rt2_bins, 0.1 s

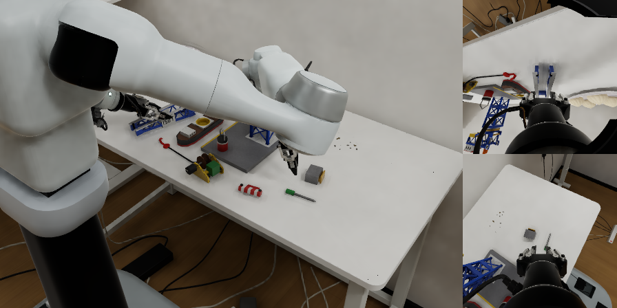R 481 -302 73, 17 -20 -97, -88 -48 -5, 32. L 501 172 35, 79 -23 -57, 28 96 0, 49. Camera -436 -816 919, 62 49 -61, 62 -79 0

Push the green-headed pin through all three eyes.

0 123 131 125 126 130 115 162 128 128 128 128 128 128 242
